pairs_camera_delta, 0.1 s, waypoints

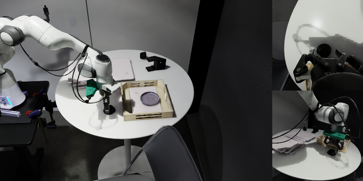R -171 99 1398, -2 76 65, -10 -65 75, 88. Camera 1006, 0 -76 -65

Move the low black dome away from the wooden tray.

position x=+9 y=+12 z=+11 rotation rx=-0.7 ry=+0.8 rz=-1.1
